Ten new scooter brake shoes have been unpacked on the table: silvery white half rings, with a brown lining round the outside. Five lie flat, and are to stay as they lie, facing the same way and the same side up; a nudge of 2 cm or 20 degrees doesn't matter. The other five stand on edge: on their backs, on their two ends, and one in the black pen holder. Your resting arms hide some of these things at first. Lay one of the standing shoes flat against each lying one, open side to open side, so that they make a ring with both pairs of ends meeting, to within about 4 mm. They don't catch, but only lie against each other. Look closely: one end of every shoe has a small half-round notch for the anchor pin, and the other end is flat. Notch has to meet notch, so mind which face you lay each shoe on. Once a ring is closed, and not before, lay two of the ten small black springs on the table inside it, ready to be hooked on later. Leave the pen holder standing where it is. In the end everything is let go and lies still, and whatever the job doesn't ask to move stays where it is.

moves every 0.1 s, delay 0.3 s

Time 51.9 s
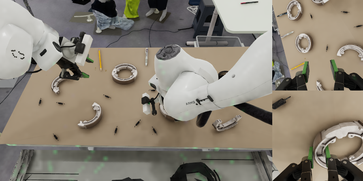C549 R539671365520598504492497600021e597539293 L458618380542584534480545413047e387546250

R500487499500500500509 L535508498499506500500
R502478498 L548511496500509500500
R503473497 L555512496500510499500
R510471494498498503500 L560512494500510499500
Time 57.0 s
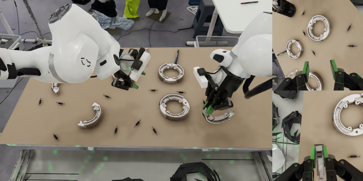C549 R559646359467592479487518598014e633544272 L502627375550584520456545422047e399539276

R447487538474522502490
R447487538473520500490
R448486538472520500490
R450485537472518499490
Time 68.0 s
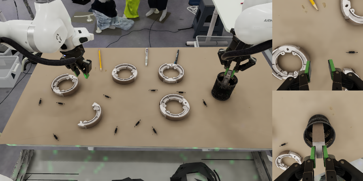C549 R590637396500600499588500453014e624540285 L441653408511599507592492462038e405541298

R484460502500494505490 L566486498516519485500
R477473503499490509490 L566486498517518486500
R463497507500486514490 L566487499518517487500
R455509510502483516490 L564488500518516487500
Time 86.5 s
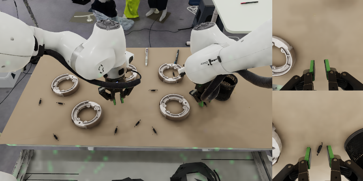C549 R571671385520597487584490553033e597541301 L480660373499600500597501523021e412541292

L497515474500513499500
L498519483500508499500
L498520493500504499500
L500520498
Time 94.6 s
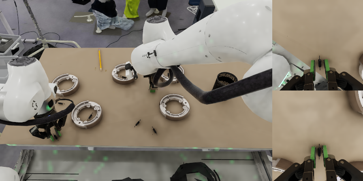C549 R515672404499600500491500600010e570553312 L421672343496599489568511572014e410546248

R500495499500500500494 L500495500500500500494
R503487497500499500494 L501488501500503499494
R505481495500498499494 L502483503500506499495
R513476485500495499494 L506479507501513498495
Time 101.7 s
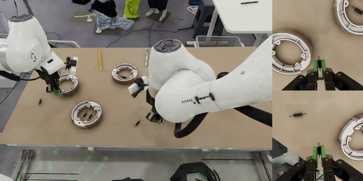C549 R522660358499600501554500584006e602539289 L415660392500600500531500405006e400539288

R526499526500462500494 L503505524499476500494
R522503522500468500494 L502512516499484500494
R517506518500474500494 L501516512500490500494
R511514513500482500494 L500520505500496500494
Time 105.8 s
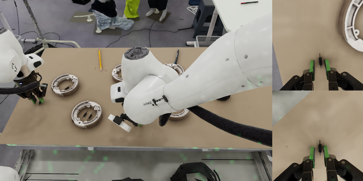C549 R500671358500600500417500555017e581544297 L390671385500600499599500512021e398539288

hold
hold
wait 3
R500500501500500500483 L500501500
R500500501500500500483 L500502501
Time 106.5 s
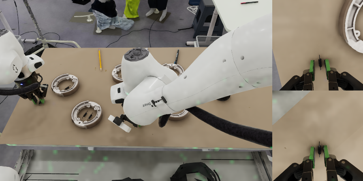C549 R500672358500600500417500555017e580544297 L391672385500600500599500512021e398539289

R500500500500500500487 L501502501
R500501499500500500493 L502502502
R500498500500500500494 L502502501500499500500
R500495500500500500494 L501502501
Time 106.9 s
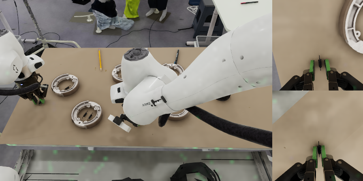C549 R500672359500600500417500555006e580544298 L391672386500600500599500512021e398539289

R500490505500503500494 L500502500
R499487510500506500494 L500502500
R497485524500512500494 L500502500
R495486533500518499494 L500502500
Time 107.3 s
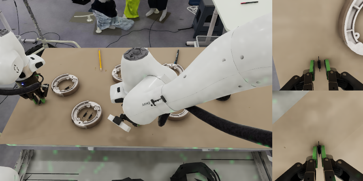C549 R499671359500600500417500556006e580544298 L391672386500600500599500513021e398539290

R492489548500524499494 L500502500
R489492555499529499494 L500502500
R487493562499532500494 L500502500
R487493563500532500494 L500502500
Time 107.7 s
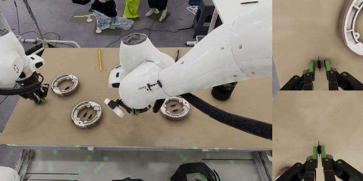C549 R497665370499600500431500572006e578546301 L391672386500600500599500513021e398539290

R487493564500533499494 L500502500
R488494563500533499494 L500502500
R487493563499532499494 L500502500
R487493561500531500494 L500502500
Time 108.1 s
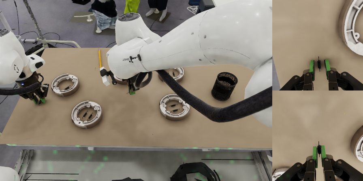C549 R491662398499600500478500598006e566557313 L391672386500600500599500513021e398539290

R489497550500526499494 L500502500
R491502542500521499494 L500502500
R493510527500514499494 L500502500
R495514519500509500494 L500502500
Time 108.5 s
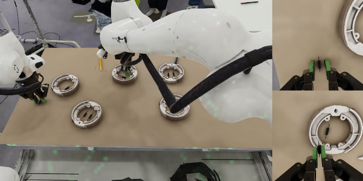C549 R486661423499600500523500597006e556572325 L391672386500600500599500513021e398539290

R498518507500505500494 L500502500
R499518502 L500502499
R499514501 L500502499
R500510501 L500502499
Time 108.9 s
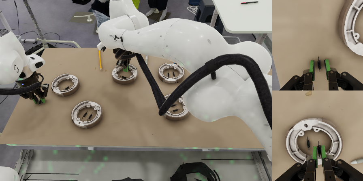C549 R484666431500600500536500593006e553584333 L391672386500600500599500513021e398539290

R499504501 L500502499
L500502499
L500502499
L500502499
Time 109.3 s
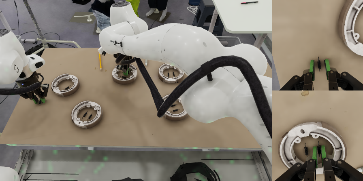C549 R484672431500600500537500593006e553586334 L391672386500600500599500513021e398539290

L500502499
L500502499
L500502499
L500502499
R500500500500500500514 L500502499500500500479
R500500500500500500511 L500502499500500500479
R500497500500500500510 L500502499500500500480
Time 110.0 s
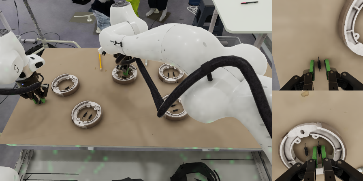C549 R484672431500600500537500593006e553586334 L391672386500600500599500513021e398539290

R501493501 L499501498500500500489
R501483500 L499498498500500500494
R501475500 L499495498500500500494
R502467499 L502486501500504500494
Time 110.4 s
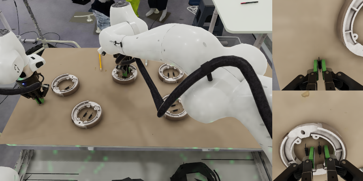C549 R484672431500600500537500593017e553586334 L391672387500600500599500513006e398539290

R502465500 L504478504500509500494
R502469499 L513473513500517500494
R502473499 L519475520500523500494
R502482499 L528480532499530500494
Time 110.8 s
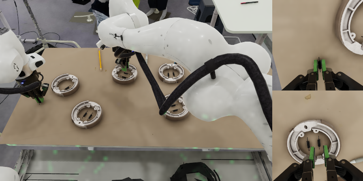C549 R483662431499600500537500593017e554584334 L392670387500600501600500508006e399539289

R502486500 L532485538499536500494
R502492499 L532495539499533500494
R502496499 L529502534500528500494
R502498499 L519510523500520500494
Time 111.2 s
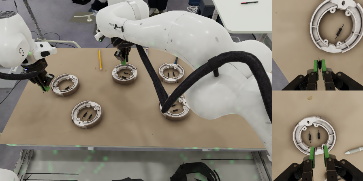C549 R483653431499600500537500593017e555583334 L403660400500600501593500463006e400540293

R502497500 L514515517500514500494
R501497500 L505519508500507500494
R501497500 L502519504
R501498499 L499513500
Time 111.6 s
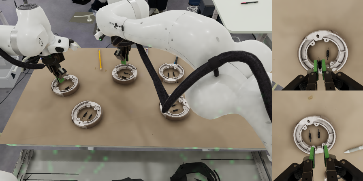C549 R484653431499600500537501593017e555583334 L411664410500600500578500437006e402542305

R501498500 L499509500
L499502500
hold
L499497500
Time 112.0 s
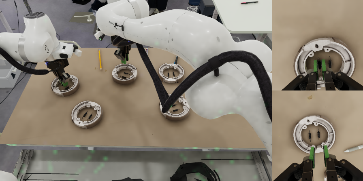C549 R484652431500600500537500593017e555583334 L412672412500600500575500434006e402544310

L499497500
L499497500
L499498500
hold
hold
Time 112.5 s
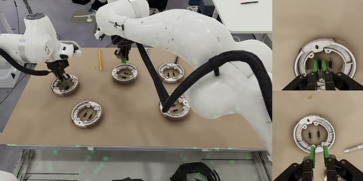C549 R484652431500600500537500593017e555583334 L412672412500600500575500434006e402544311

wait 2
L500499500500501500514
L500499500500501500511
L500496500500500500511
L500493500
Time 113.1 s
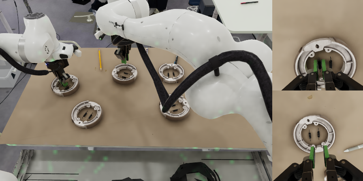C549 R484652431500600500537500593017e555583334 L412672412500600500575500434006e402544311

L500485500
L501479500
L500471500
L501468500
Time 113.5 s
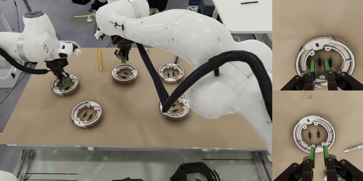C549 R484652431500600500537500593017e555583334 L412670412500600501575500434017e402544309

L500470500
L501476500
L501485500
L501490500
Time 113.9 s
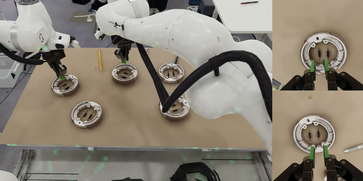C549 R484652431500600500537500593017e555583334 L412658412500600501575501434017e402542304

L501496500
hold
hold
hold
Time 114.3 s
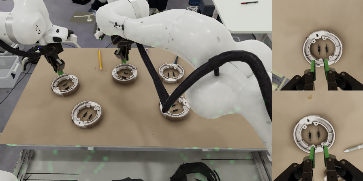C549 R484652431500600500537500593017e555583334 L412652411500600501575501434017e401541301

hold
hold
hold
hold
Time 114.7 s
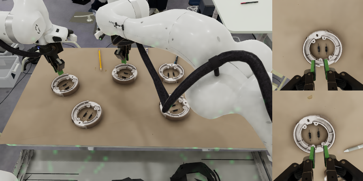C549 R484652431500600500537500593017e555583334 L412652411500600500575500434017e401541300

hold
hold
hold
hold
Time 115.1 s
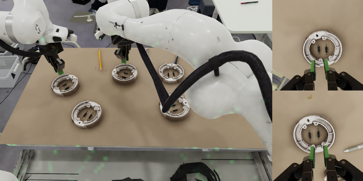C549 R484652431500600500537500593017e555583334 L412652412500600500575500434017e401541301

hold
hold
hold
hold
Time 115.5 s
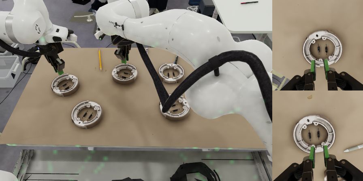C549 R484652431500600500537500593017e555583334 L412652412500600500575500434017e401541301

done
